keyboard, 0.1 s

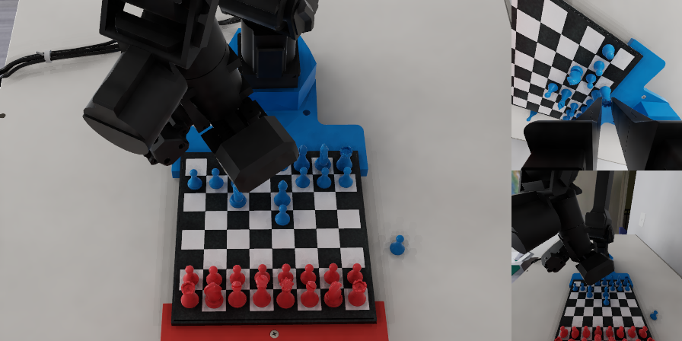R -18 597 468, 23 97 11, -51 2 86, 11. Camera 659, 0 81 58, 100 0 0

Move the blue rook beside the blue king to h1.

> w1 x2
